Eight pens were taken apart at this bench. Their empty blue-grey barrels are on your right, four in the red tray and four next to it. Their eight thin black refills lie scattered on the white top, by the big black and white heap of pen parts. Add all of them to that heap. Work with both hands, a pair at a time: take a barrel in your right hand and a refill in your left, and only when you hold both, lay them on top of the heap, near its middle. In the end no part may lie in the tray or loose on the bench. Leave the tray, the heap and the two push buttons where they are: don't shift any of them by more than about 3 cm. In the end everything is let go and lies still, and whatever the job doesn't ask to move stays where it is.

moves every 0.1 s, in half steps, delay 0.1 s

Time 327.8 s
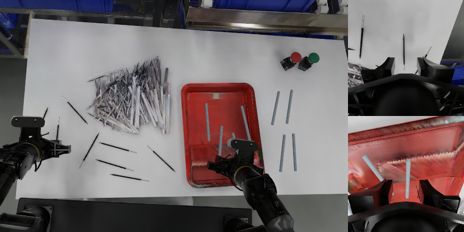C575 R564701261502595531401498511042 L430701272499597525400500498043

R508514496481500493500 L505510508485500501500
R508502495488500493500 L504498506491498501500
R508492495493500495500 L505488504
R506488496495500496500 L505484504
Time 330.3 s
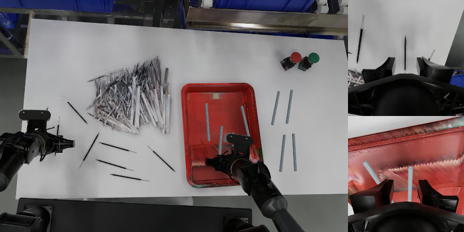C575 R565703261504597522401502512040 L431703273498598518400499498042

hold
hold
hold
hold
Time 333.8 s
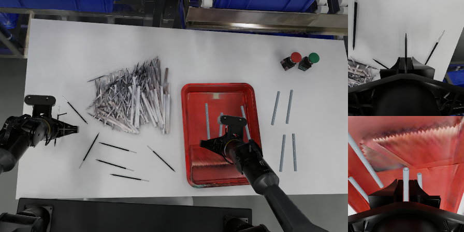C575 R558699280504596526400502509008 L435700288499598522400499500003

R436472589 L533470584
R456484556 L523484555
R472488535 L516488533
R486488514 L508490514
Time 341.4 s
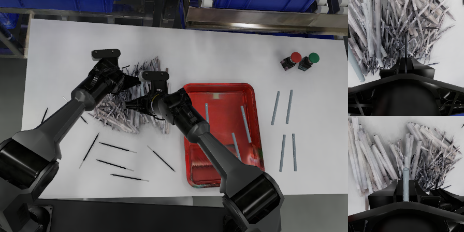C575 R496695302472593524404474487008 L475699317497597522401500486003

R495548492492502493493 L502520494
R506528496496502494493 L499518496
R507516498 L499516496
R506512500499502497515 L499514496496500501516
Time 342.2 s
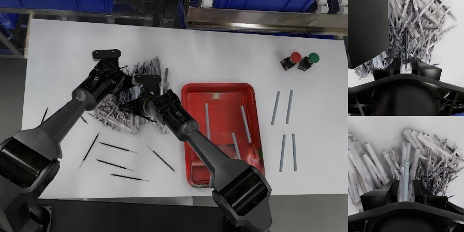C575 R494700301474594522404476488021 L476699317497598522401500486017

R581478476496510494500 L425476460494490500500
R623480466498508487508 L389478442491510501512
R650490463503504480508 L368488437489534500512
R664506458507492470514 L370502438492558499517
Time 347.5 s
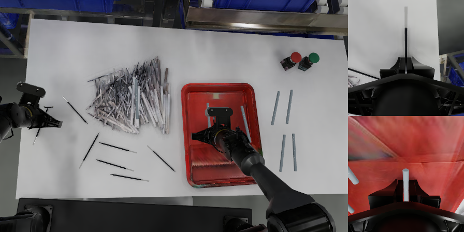C575 R555711285500595530400501497008 L420711293503598521403498524002

R478430524489502494493 L512450496490496492499
R459432543491502495493 L518436498492496493499
R445456550491502495493 L525436501491496495499
R459492532489502494493 L526466499491496495499
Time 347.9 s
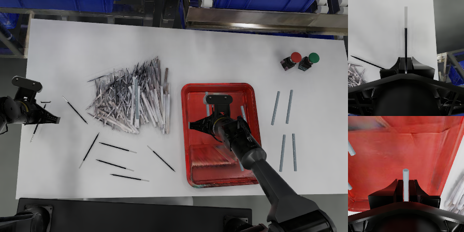C575 R548697295500595532400501496008 L422701295505598521403500523002

R478518513488502493493 L522490497491498495499
R498528495488502493493 L515506493491498495499
R508528490488502491493 L511512493491498497499
R510526489488502491493 L508512495493498495499
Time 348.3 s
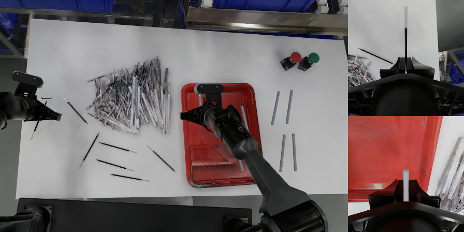C575 R544696298499595531400500497008 L424698296505598520403500523002

R510526489490502492493 L508514495493498495499
R513526488490500492493 L506514494493498495499
R513526488490500492493 L506514494493496495499
R513526488490500492493 L506514494493496495499
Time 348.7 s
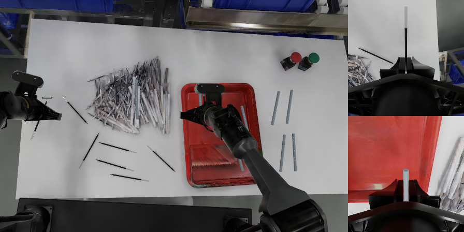C575 R544696298500595531400500497008 L424698296505598520403500523002

R511526487490500492493 L506514494493498495499
R511526487490500492493 L506514494493498495499
R511526487490500492493 L506514494493498495499
R511526487490500492493 L506514494493498495499
R511526487490500492493 L506514494493498495499
R510522489492500493493 L506514494493498495499
R507514492493500495493 L506514494493498495499
R504508495 L506514494493498495499
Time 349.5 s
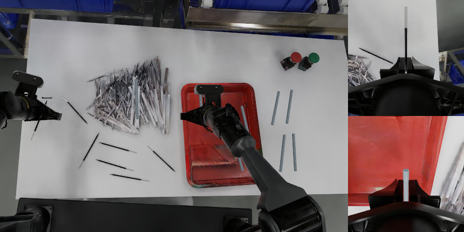C575 R545699297502596528400503497008 L424698296505598520403500523002

R504506495 L506514494493498495499
R501504496 L506512496495498496499
L503510497
L503508497
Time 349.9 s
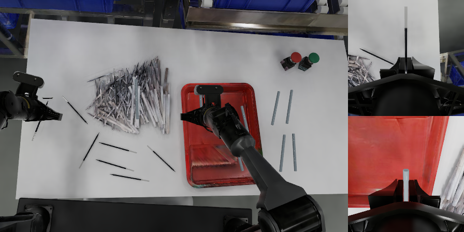C575 R545699297502596527400503497008 L424698295506598519403501522002

R501502498 L503508497
R503502499 L503508497
R503502499 L503508497
L503508497
L503508497
L501506498
L501504498
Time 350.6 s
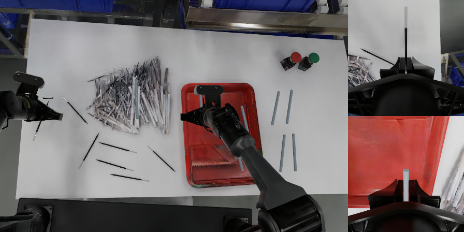C575 R545699296503596527400504497008 L425699295506598518402502522002

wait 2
R494500500 L506500500
R487498500500498500493 L514496503498502499499
R460492505502494505493 L542486513497498501499
R433486508505492510493 L569474527497492501499
R397480514506496525493 L587466536499470504499
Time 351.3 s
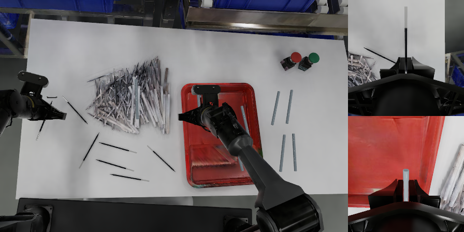C575 R541698297501596527400502494008 L431698297507598517402503522002

R372478517505502538493 L590466539500452506499
R358480521503506544493 L596470541504438506499
R353480525505506544493 L599470545506432506499
R361486526505498534493 L602474548509452505499
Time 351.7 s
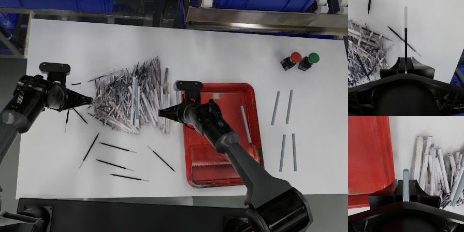C575 R520697299483595527401484495008 L448694304499598518400501493002

R371490526506492524493 L606478549509474503499
R401498521506492513493 L586486540507496505499
R426504516507494509493 L565494532507506505499
R457500512505498508493 L531494520507506505499
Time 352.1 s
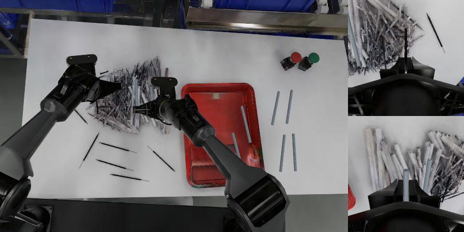C575 R503700301476594526403478489008 L465694310497598519401501484002

R476494513505500508493 L512492515507504505499
R484484513507502509493 L498486512507502505499
R488480515507502509493 L495482513508502503499
R489478513508502507493 L494480511508502503499
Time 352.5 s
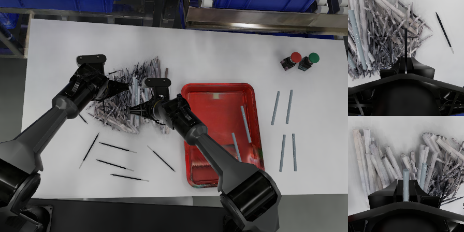C575 R502702301476594525403478488008 L467696310497598519401500485002

R489478513508502507493 L494478511508502503499
R490478511508502507493 L494478511508502503499
R490478511507502509493 L494478511508502503499
R490478511507502509493 L494478511508502503499
R490478511507502509493 L494480511508502503499
R491478512508502507493 L492480510508502503499
R491478512508502507493 L492480510508502503499
R491478512508502507493 L493480508508500503499
R490478511507502509493 L492480510508500503499
R490478511507502509493 L494480511508502503499
R492480510506502506493 L493480508508502503499
R495482509506502506493 L493480508508502503499
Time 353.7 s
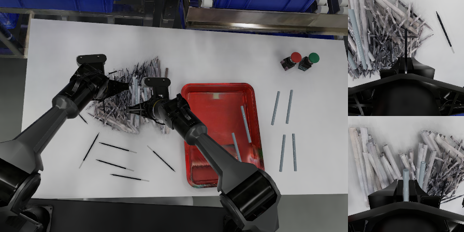C575 R501702301475593526403477488008 L467695310497598519401500485002

R495482509504502506493 L493480508508502503499
R495482509504502506493 L494480511508502503499
R495482507504502506493 L492480510508502503499
R495482507504502506493 L493480508508502503499
R495482507505502504493 L493480508508502503499
R495482507505502504493 L492480510508502503499
R495482507504502506493 L495480509508502503499
R494482506504500506493 L492480510508500503499
R494482506504500506493 L493480508508500503499
R500484506505502504493 L502478513508502503499
R504486506503502503493 L510478519508502503499
R510486508505504504493 L535482532508500503499
R516488510505504504493 L558488538509496503499
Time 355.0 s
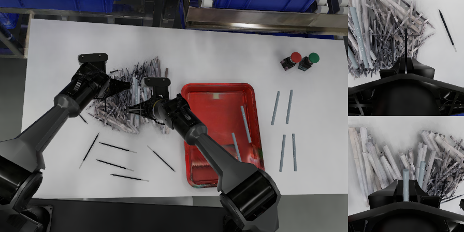C575 R501702301475593526403477489008 L470696313497598519401500485002

R507488509505502504493 L562498533509498503499
R496486511505500504493 L554504526509502503499
R492486510505500504493 L530496517508504503499
R492486510505500504493 L513486516508504503499
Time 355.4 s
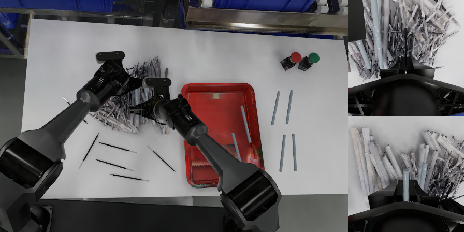C575 R501702301475593526403477488008 L480701316497598519401500485002

R493486508504500506493 L502476513509502503499
R495486507504500506493 L498470512509502503499
R495486507505500504515 L496470511509502503516
R495486507505502504515 L494470511510502502516
